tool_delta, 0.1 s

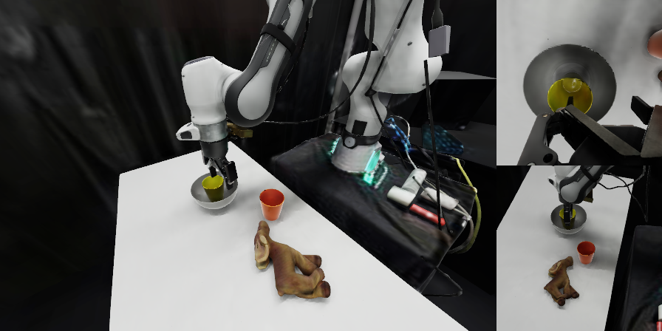R -106 345 412, 0 100 -2, 69 -2 -72, 88. Camera 456, -3 57 82, 100 5 0

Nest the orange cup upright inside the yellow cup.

R532537484502501506501
